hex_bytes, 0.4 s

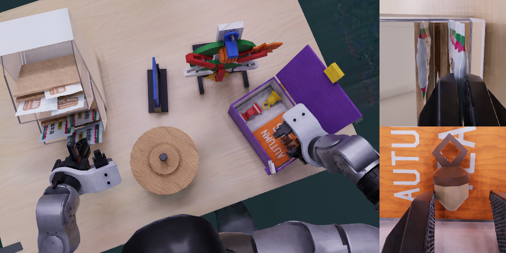R 220 912 145, -18 95 24, 83 1 56, 28. L -200 852 137, 9 63 77, 15 75 -64, 2. Camera 968, 0 98 20, 100 0 0

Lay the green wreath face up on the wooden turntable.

8F48095ED7C38A080CAA37058946198A181F855FFF
